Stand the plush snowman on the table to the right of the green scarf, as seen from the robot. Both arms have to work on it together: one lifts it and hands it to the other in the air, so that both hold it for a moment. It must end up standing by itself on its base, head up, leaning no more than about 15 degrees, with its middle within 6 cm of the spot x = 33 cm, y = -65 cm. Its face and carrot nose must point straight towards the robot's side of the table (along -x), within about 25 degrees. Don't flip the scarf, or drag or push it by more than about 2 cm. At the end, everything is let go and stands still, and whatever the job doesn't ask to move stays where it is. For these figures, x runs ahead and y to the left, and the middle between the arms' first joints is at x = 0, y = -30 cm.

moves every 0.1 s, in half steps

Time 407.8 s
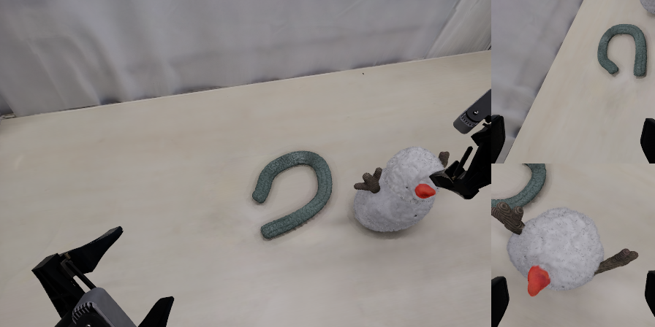C557 R584627332481588542576486563099 L468609282534544583550567445099

R496490499
R498494500
R498496500
hold
hold
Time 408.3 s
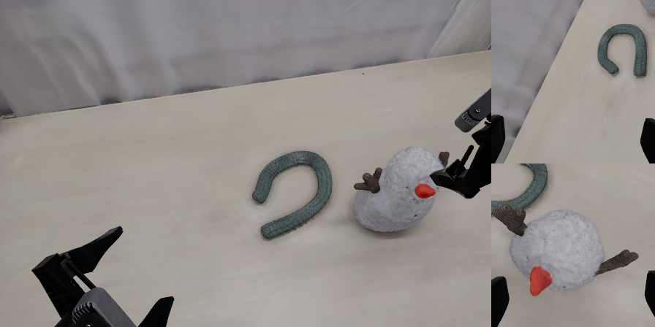C557 R583626332480588543576487564099 L468609282534544583550567445099

hold
hold
hold
hold
hold
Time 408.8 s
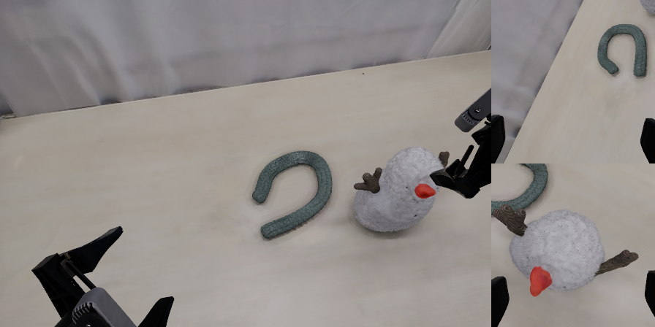C557 R583626332480588543576487564099 L468609282534544583550567445099

hold
hold
hold
hold
hold
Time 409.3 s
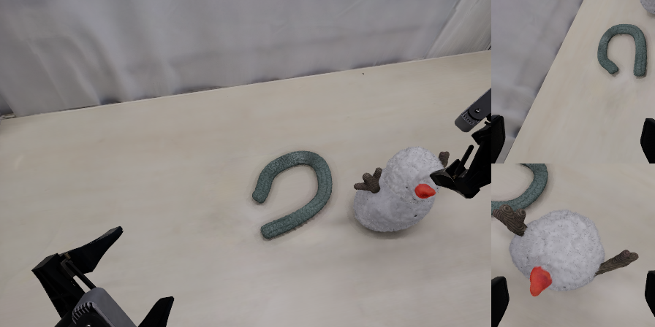C557 R583626332480588543576487564099 L468609282534544583550567445099

done
